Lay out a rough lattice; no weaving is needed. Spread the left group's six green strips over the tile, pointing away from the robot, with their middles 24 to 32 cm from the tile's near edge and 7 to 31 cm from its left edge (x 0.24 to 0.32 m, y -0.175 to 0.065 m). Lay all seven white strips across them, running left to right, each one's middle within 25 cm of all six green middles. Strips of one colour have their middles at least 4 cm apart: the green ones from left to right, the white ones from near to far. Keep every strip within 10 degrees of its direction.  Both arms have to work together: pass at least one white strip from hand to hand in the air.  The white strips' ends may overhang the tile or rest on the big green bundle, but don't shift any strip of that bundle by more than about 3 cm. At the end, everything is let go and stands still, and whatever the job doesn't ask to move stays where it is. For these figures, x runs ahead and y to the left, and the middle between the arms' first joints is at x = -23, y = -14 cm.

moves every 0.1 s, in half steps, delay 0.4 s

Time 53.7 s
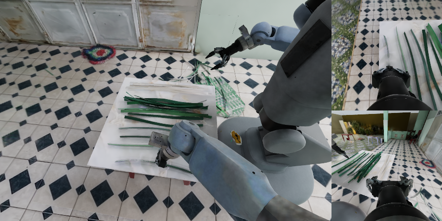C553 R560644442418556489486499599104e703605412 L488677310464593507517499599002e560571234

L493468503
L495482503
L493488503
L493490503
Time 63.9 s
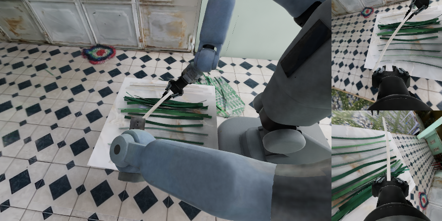C553 R494658385438578494430448550017e560527440 L469651310481591536598520501031e552534245

R460500485503480505490
R470500489503486505490e495514503
R479502494504490503490e498518510
R482500489500492500490
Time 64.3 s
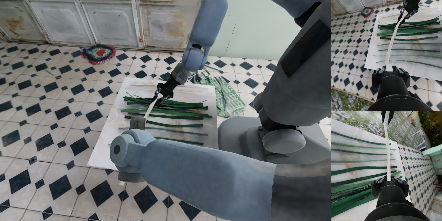C553 R482658378439577480422444527017e558528437 L469651310481591536598520501031e552534245

R487498496
R492498499
hold
hold
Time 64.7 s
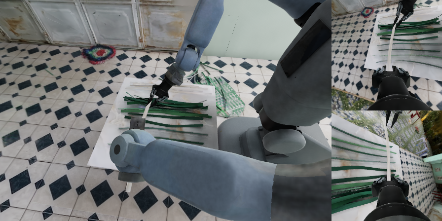C553 R477658375440576476420442517017e557530436 L469651310481591536598520501031e552534245

L496506501500504500500
L489512502
L487526504
L489536504
L493536503
